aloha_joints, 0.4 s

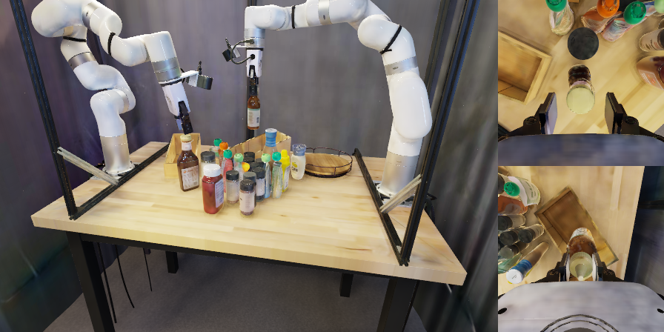R joints -12 20 -9 105 3 84 -20, 184 4 319, -1 0 -100, 100 0 -1, 31. L joints -7 -29 -14 35 4 57 -60, -94 197 231, 13 -16 -98, -77 -64 0, 54. Camera -1010 -186 502, 91 16 -39, 17 -98 0
[-0.121, -0.510, -0.244, 0.616, 0.072, 0.989, -1.055, 0.60, -0.209, 0.353, -0.149, 1.832, 0.050, 1.466, -0.354, 0.35]

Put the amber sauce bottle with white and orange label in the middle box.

[-0.120, -0.510, -0.244, 0.616, 0.072, 0.989, -1.055, 0.59, -0.212, 0.373, -0.149, 1.739, 0.051, 1.365, -0.362, 0.00]
